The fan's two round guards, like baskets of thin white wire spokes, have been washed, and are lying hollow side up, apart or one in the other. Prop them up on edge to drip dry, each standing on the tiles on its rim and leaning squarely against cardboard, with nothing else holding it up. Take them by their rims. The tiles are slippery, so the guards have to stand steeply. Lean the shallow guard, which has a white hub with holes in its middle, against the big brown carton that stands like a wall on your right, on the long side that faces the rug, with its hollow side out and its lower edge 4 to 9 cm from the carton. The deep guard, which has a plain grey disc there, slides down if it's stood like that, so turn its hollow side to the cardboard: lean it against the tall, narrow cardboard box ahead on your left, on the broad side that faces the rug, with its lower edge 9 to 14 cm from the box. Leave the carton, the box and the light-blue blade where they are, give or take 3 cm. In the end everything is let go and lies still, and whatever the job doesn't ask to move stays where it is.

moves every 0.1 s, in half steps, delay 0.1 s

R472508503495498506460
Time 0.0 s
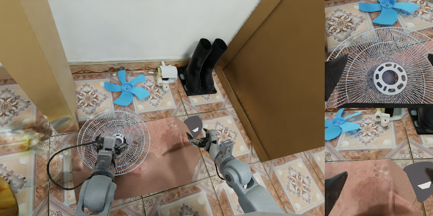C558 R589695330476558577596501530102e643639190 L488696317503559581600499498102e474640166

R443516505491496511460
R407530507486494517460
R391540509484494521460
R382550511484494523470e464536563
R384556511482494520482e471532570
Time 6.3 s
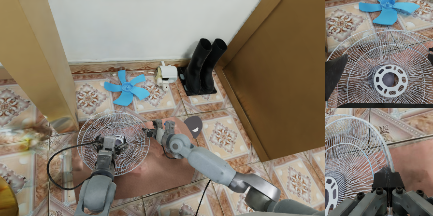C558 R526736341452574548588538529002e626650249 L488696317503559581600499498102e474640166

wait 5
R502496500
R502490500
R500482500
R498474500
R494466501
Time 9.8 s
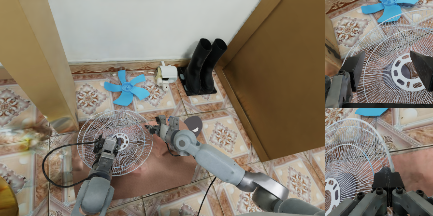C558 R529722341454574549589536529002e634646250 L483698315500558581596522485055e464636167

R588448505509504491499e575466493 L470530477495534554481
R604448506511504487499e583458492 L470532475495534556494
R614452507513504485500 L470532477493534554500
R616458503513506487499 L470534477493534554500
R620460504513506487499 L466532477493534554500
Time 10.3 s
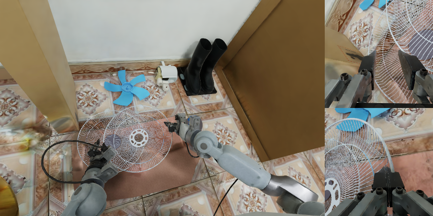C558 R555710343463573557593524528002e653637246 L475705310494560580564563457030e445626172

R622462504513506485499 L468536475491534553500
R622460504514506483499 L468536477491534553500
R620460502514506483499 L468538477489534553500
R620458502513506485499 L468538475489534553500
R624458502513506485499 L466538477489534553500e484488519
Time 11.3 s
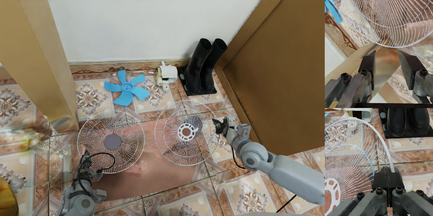C558 R618688345490562578598492519002e684601233 L458722299483562576453563438030e428615188

R625460496516508481499 L468536481488524541500
R627460494516508479499 L472532481489520535500
R625460494516508477499 L483524486492518525500
R627460492516508477499 L485520490492514519500e511510487
R628460490518510478499 L491512493495508512500e516512475
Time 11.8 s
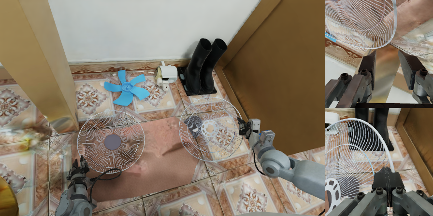C558 R648677345504549587596475509002e690578232 L452729295479563575424537447030e429616189

R630460489516510475499 L492504495
R630462487517510473499 L494502497
R630458487519510474499
R630462485521512474499 Le514510479
R632462485521512472499 Le516510475
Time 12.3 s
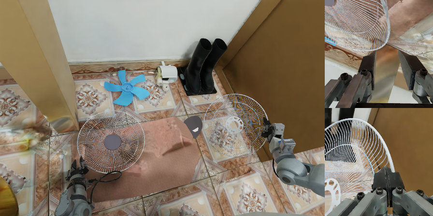C558 R679665343520530593590457495002e690565236 L451730294478563574422534448030e431618186

R634468485521512470499 L496500498
R634474485523512470499 L496498502
R624502486523514472499
R614524487521514474499 Le514508483
R593538493516510479499 Le516510479
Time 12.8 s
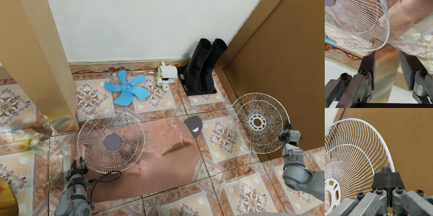C558 R707661340533505594577440477002e690575232 L451730294478564574422534448030e433619183

R580538500514508483499
R560536502509508489499
R548534501507506491499e474582473
R534524503507504493499e476566478
R536518498505506494499 Le511508487
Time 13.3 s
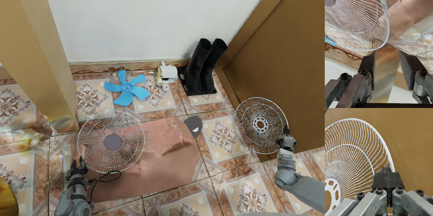C558 R719674340536495593570436469002e686599225 L450730294478563574422534448030e435620181

R524504500 Le511506487
R514496499
R508496499
R508496499
R508496497
R508496497
R508496497
R508496497
R508496497
R506496499
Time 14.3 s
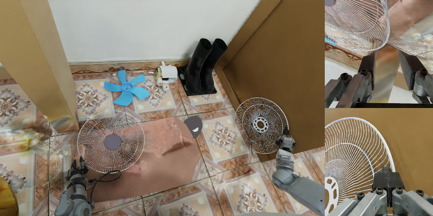C558 R722675340538493592569435467002e684604224 L451730294478563574422534448030e436621179

R504496498
hold
hold
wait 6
R500500500500500500514 L499510508
R500500500500500500509 L496518518
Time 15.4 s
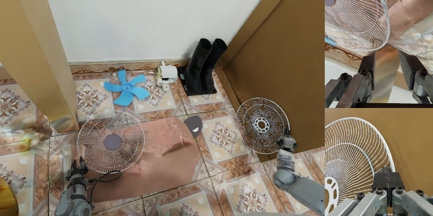C558 R723675340538492592568435467003e684604224 L451731295478563574422534448030e436621180

R500502500500500500514 L493530527500502500500
R498504500500500502509 L495538532
R491502491500500502506 L495542532
R486500483e502496480 L497540532
R475498469e505488474 L499534530500502502483
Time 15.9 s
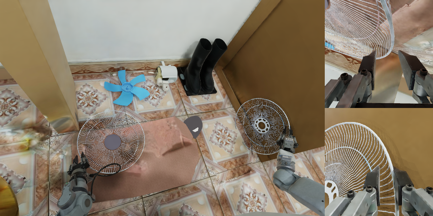C558 R722674339538492592568435466018e684603223 L450738302479563574422535448030e440628184

R468496459 L501526526500502502483
R454500451 L502522520500500500484
R451500449 L502518516500500500493
R451506449 L499514510
R452508453 L499510506
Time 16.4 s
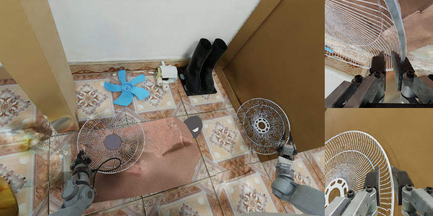C558 R714671328538491592568435465018e686598218 L450744307479563575421534449011e444633189

R458510460e497502468 L500508504500500500489
R463512464e494506461 L504506502500500500489
R477508470 L502502500500500500495
R482506476
R489504489
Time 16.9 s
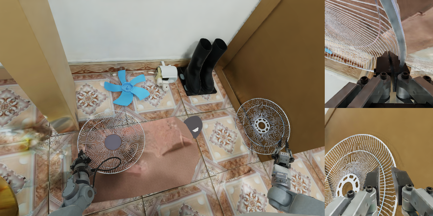C558 R705672320538492592568435466018e686597213 L450745308479563575421534449002e445634190

R494506495e495506485
R498504498e495506485
R500504496
R500504498
R498506498
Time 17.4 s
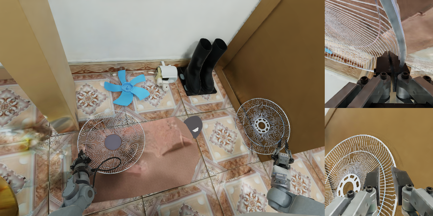C558 R704672319538492592568435466018e685598211 L450745308479563575421534449002e445634189

R498504498
R498504498
R498504498
R500504498
R500504498
R500504498
R500504498
hold
L502490500
L502480500
L500460502
L498444504
L503438512
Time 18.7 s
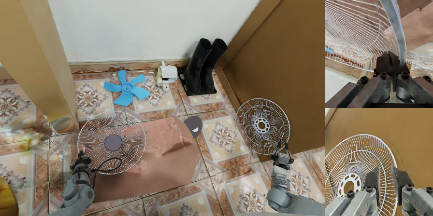C558 R704672319538492592568435466018e685598211 L450741307479564574421533448002e443632188

L510438517
L514450517
L512462517
L507480511
L499488508
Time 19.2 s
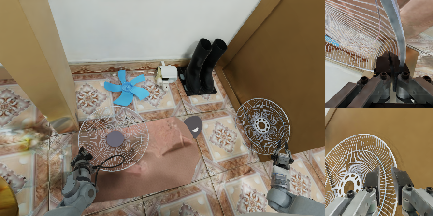C558 R704673319538492592568435466018e685598211 L453731309479564574421534449002e439628187

L495492506
L495492506
L495492506
L495492506
L498494504
hold
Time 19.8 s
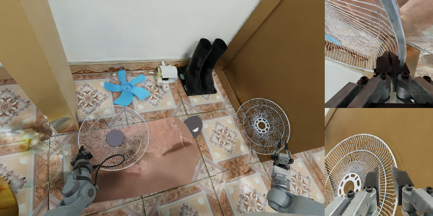C558 R704673319538492592568435466018e685598211 L452730310479563574421534449002e439627187

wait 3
L501504492497496494498
L504510484491492485498
L506508480486488477498
L508502481485484472498
L512490485483480468498
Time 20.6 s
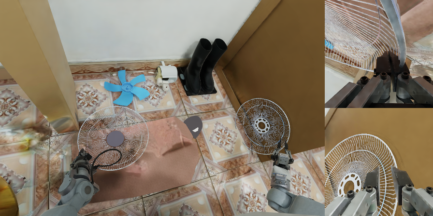C558 R704673319538492592568435466018e685598211 L453732306482572568430540440002e438626186

L517486486482478462498
L520482496482478460498
L518482502482478462498
L519480510482478462498
L521480516482478462498
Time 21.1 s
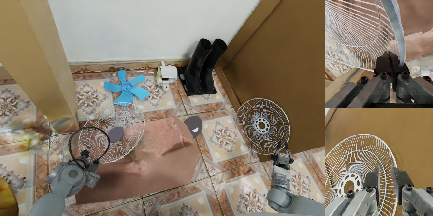C558 R704673319538492592568435466018e685598211 L458730302498587550461545420002e437625187

L522476522482478462498
L520474522480478462498
L519470528480478460498
L519470530482476460498
L517466534482476462498
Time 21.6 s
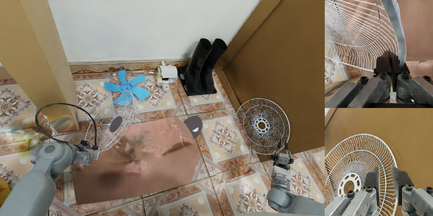C558 R704673319538492592568435466018e685598211 L466723305523591533495535407002e438630194

L517464534480476462498
L512460539480476460498
L510456539480476460498
L506456541480476462498e494500558
L506456543482476462498e488492559
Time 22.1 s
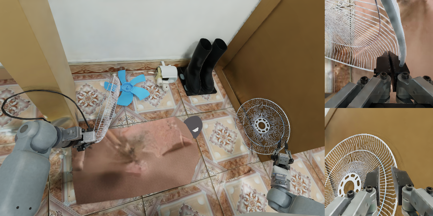C558 R704673319538492592568435466018e685598211 L471713313550584523525512404002e441634207

L498462540480478462498
L494466538480478462498
L488474537481478464498e491486555
L482480536483480468498e485478553
L472498523484484474498
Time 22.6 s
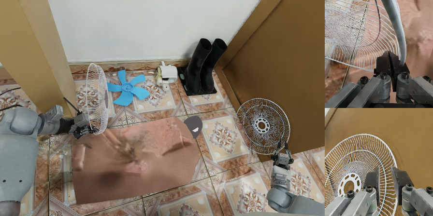C558 R704673319538492592568435466018e685598211 L472703322571567522543483411002e440633221

L474506518486486475498
L475514514488488479498
L471520511490488483498e495480548
L474520503493492487498e488476537
L473526493494496495498
